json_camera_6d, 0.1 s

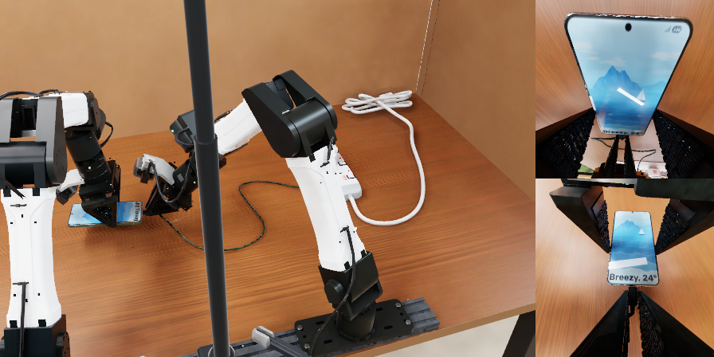R -244 63 1171, -74 58 33, -10 -59 80, 10. L -321 66 1163, 20 80 57, -15 -55 82, 72. Camera 820, 0 -80 -61
{"right": {"position": [-0.244, 0.063, 1.171], "rotation": [-0.661, -0.560, -0.499, -0.105, -0.590, 0.801], "gripper": 0.010}, "left": {"position": [-0.321, 0.066, 1.163], "rotation": [-0.970, 0.244, -0.010, -0.146, -0.549, 0.823], "gripper": 0.072}}

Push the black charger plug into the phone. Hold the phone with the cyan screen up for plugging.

{"right": {"position": [-0.242, 0.062, 1.167], "rotation": [-0.648, -0.562, -0.514, -0.125, -0.588, 0.799], "gripper": 0.030}, "left": {"position": [-0.316, 0.067, 1.162], "rotation": [-0.968, 0.253, 0.006, -0.137, -0.544, 0.828], "gripper": 0.055}}
